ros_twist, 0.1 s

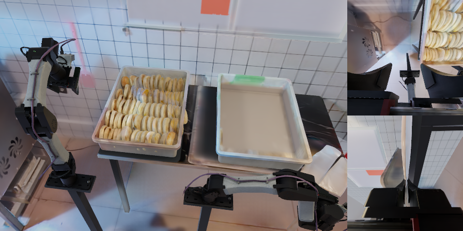R 126 -776 5, 98 -19 -1, 0 1 -100, 5. L 279 354 295, 45 -3 -89, -1 -100 2, 87. Camera -557 -222 1081, 69 8 -72, 13 -99 1

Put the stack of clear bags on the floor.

right_twist: {linear: {x: 0.000, y: 0.011, z: -0.025}, angular: {x: 0.08, y: -0.03, z: 0.03}}
right_gripper: {position: 0.000}
left_twist: {linear: {x: 0.000, y: 0.000, z: 0.000}, angular: {x: 0.00, y: 0.00, z: 0.00}}
left_gripper: {position: 0.087}
